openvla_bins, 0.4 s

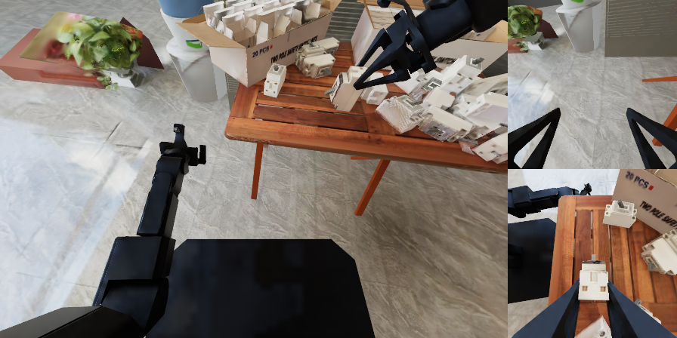R 207 -178 336, -59 33 74, 17 -85 51, 34. L -242 -82 639, -7 -45 89, 99 7 11, 99. Base. Camera 286, 1 -50 -86

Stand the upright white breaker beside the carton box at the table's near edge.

129 127 126 129 128 129 51 128 128 128 128 128 128 253 128 128 128
